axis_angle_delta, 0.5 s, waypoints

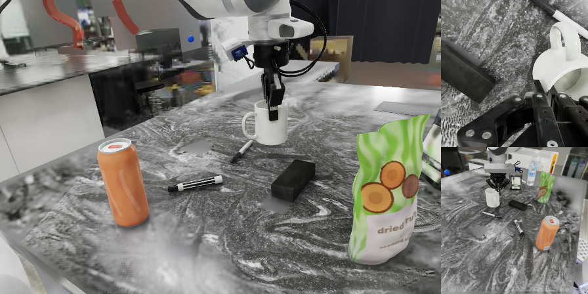R 615 6 117, 0 -2 -100, 71 70 -2, 7. Camera 28 -363 365, 66 62 -43, 65 -75 -8

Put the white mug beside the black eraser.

position: 0.9 -7.4 0.3; rotation: 0.13 -0.01 -0.99 10.5; gripper: 0.0
